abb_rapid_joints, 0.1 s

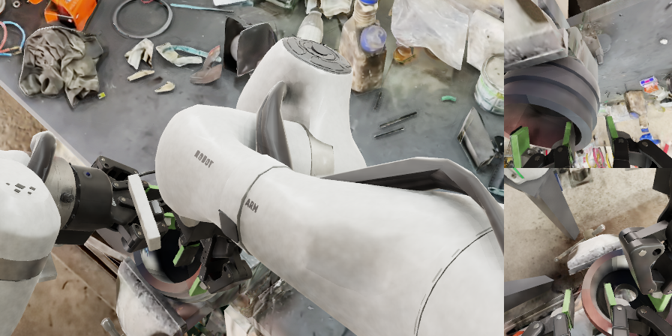R joints 52 0 -19 -129 32 121 -109, 366 51 220, -29 35 -89, 82 57 -4, 41. L joints -43 -16 23 -154 -81 159 -72, 454 101 215, 38 -60 -70, 81 58 -6, 43. Camera 68 -66 956, 53 7 -85, 14 -99 0
T_ROB_R: MoveAbsJ [52.0,-0.1,-18.9,-129.2,32.1,121.2,-108.9], vmax, fine, tool0;
T_ROB_R: g_MoveTo 41.4;
T_ROB_L: MoveAbsJ [-43.1,-15.9,22.6,-153.8,-80.7,159.3,-72.0], vmax, fine, tool0;
T_ROB_L: g_MoveTo 42.7;

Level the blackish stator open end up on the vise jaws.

T_ROB_R: MoveAbsJ [53.5,-2.6,-17.0,-133.8,28.2,129.6,-106.0], vmax, fine, tool0;
T_ROB_R: g_MoveTo 41.7;
T_ROB_L: MoveAbsJ [-44.6,-16.9,23.9,-154.8,-97.0,160.7,-52.8], vmax, fine, tool0;
T_ROB_L: g_MoveTo 42.0;
